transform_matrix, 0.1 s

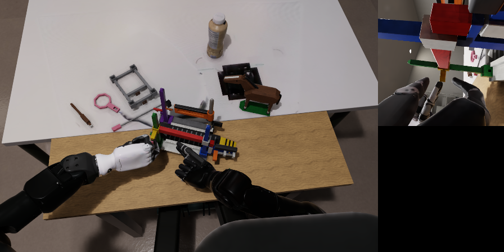R 433 70 113, 76 64 14, 14 5 -99, 33, tips -1 89 172, -2 142 179, -14 100 120, -32 100 120, -50 102 118. L 454 152 123, 82 -31 -49, -34 -94 4, 23, tips -1 101 164, -4 142 174, 7 102 116, 26 106 115, 44 111 111. Camera 117 64 872, 44 -3 -90, -8 -100 0
right matrix: 0.637 0.140 0.758 0.433 -0.769 0.054 0.637 0.070 0.048 -0.989 0.142 0.113; gripper: 0.033; thumb: -0.001 0.089 0.172; index: -0.002 0.142 0.179; middle: -0.014 0.100 0.120; ring: -0.032 0.100 0.120; little: -0.050 0.102 0.118
left matrix: 0.471 -0.337 0.815 0.454 -0.134 -0.941 -0.311 0.152 0.872 0.037 -0.488 0.123; gripper: 0.023; thumb: -0.001 0.101 0.164; index: -0.004 0.142 0.174; middle: 0.007 0.102 0.116; ring: 0.026 0.106 0.115; little: 0.044 0.111 0.111

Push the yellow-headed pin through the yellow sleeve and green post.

right matrix: 0.636 0.141 0.759 0.433 -0.770 0.053 0.636 0.070 0.049 -0.989 0.142 0.113; gripper: 0.039; index: -0.001 0.141 0.179; ring: -0.032 0.100 0.119
left matrix: 0.475 -0.335 0.814 0.447 -0.128 -0.941 -0.313 0.158 0.871 0.044 -0.490 0.125; gripper: 0.030; thumb: -0.001 0.101 0.163
